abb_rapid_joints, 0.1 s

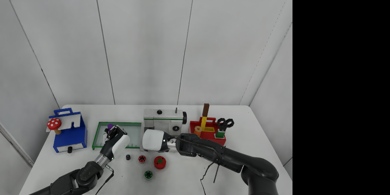R joints -57 -34 70 5 -50 -16 14, 473 -20 66, 2 -1 -100, 13 99 0, 42, tips -61 120 175, -55 186 167, -41 122 106, -59 127 97, -85 124 93. L joints -31 42 -56 -19 135 -2 -29, 515 171 181, 88 47 -1, 47 -88 -1, 23, tips -6 130 184, -6 174 180, 5 124 115, 24 130 113, 45 130 116. Camera 9 5 828, 74 1 -67, 0 -100 -1
T_ROB_R: MoveAbsJ [-56.6,-33.6,69.6,5.0,-49.5,-15.8,14.1], vmax, fine, tool0;
T_ROB_R: g_MoveTo 42.5;
T_ROB_R: Set_thumb [-60.9,120.3,174.7];
T_ROB_R: Set_index [-54.9,185.9,166.8];
T_ROB_R: Set_middle [-40.7,121.9,105.7];
T_ROB_R: Set_ring [-58.5,127.2,97.3];
T_ROB_R: Set_little [-85.2,123.8,92.7];
T_ROB_L: MoveAbsJ [-30.6,42.2,-56.0,-19.3,135.0,-2.1,-28.7], vmax, fine, tool0;
T_ROB_L: g_MoveTo 23.3;
T_ROB_L: Set_thumb [-5.8,130.4,184.5];
T_ROB_L: Set_index [-5.7,174.0,179.6];
T_ROB_L: Set_middle [4.7,123.7,114.7];
T_ROB_L: Set_ring [23.5,129.7,112.8];
T_ROB_L: Set_little [44.6,130.1,116.3];

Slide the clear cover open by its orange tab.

T_ROB_R: MoveAbsJ [-58.7,-33.8,72.6,9.2,-52.4,-16.8,6.9], vmax, fine, tool0;
T_ROB_R: g_MoveTo 39.1;
T_ROB_R: Set_thumb [-60.9,120.2,174.8];
T_ROB_R: Set_index [-55.0,186.0,166.8];
T_ROB_R: Set_ring [-58.5,127.3,97.2];
T_ROB_R: Set_little [-85.2,123.8,92.6];
T_ROB_L: g_MoveTo 0.0;
T_ROB_L: Set_thumb [-5.7,130.2,184.5];
T_ROB_L: Set_index [-5.7,173.7,179.5];
